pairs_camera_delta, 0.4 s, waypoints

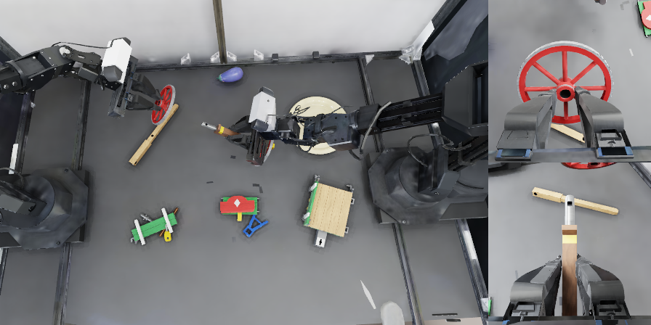R -35 -70 739, -86 -3 51, 20 -93 29, 14. L -210 -146 740, 74 29 60, -10 94 -33, 19. Camera 810, -1 -31 -95

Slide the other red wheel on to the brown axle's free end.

R: position x=+2 y=+2 z=+1 rotation rx=-0.1 ry=+0.1 rz=-0.2 grip=-14 | L: position x=+60 y=+38 z=-41 rotation rx=-1.3 ry=+17.5 rz=-0.1 grip=-19
